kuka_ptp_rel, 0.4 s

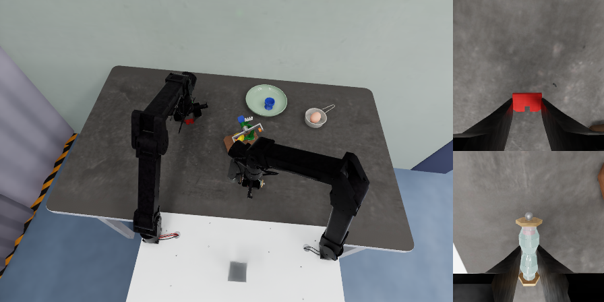R joints 58 103 77 -60 8 -26, 209 -31 66, 10 -1 -99, 99 -13 10, 20. L joints -6 125 111 -66 0 -26, 464 244 71, 13 -1 -99, 32 -95 5, 34. Camera -181 40 911, 52 3 -86, 9 -100 1

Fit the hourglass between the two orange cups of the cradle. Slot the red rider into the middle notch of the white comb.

R: PTP_REL {A1 0.81, A2 -2.73, A3 -1.56, A4 2.34, A5 8.70, A6 -2.75}
R: GRIP(12.3)
L: PTP_REL {A1 -3.87, A2 -7.74, A3 -7.40, A4 7.35, A5 1.85, A6 1.71}
L: GRIP(15.3)
